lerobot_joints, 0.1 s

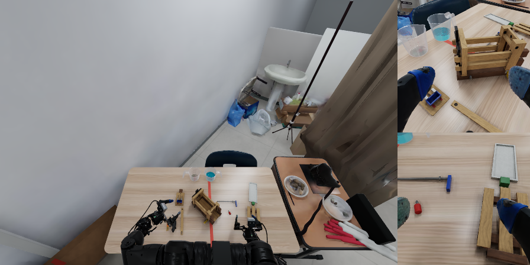R joints -14 42 -39 82 52 -20 32, 274 -213 92, 95 4 -31, 3 -100 -2, 92. L joints -17 -71 59 70 -34 -35 -51, 283 218 187, 60 -78 -20, -79 -61 -1, 79. Camera -109 75 1221, 70 2 -71, 3 -100 1
{"right_j1.pos": -13.8, "right_j2.pos": 42.4, "right_j3.pos": -39.4, "right_j4.pos": 82.2, "right_j5.pos": 52.2, "right_j6.pos": -20.3, "right_j7.pos": 31.6, "right_grip.pos": 99, "left_j1.pos": -16.7, "left_j2.pos": -71.1, "left_j3.pos": 59.4, "left_j4.pos": 69.8, "left_j5.pos": -34.1, "left_j6.pos": -34.9, "left_j7.pos": -50.8, "left_grip.pos": 85}

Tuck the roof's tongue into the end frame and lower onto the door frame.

{"right_j1.pos": -14.9, "right_j2.pos": 38.9, "right_j3.pos": -36.3, "right_j4.pos": 70.8, "right_j5.pos": 56.2, "right_j6.pos": -17.0, "right_j7.pos": 37.2, "right_grip.pos": 100, "left_j1.pos": -16.7, "left_j2.pos": -71.1, "left_j3.pos": 59.4, "left_j4.pos": 69.8, "left_j5.pos": -34.1, "left_j6.pos": -34.9, "left_j7.pos": -50.8, "left_grip.pos": 86}
